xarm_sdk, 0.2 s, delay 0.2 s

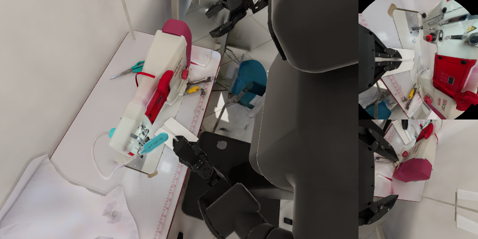R 260 -438 203, 74 32 -59, 38 -93 -3, 108. L 230 3 34, 64 -48 -61, -43 -87 24, 10. Camera 161 183 703, 12 -37 -92, -95 -32 0
right.set_servo_cartesian([260.4, -438.2, 202.7, -176.8, -53.6, 19.6])
right.set_gripper_position(850)
left.set_servo_cartesian([229.6, 2.6, 33.5, 158.5, -49.2, -9.3])
left.set_gripper_position(81)

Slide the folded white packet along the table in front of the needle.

left.set_servo_cartesian([230.6, 7.6, 36.8, 156.3, -48.9, -5.4])
left.set_gripper_position(0)
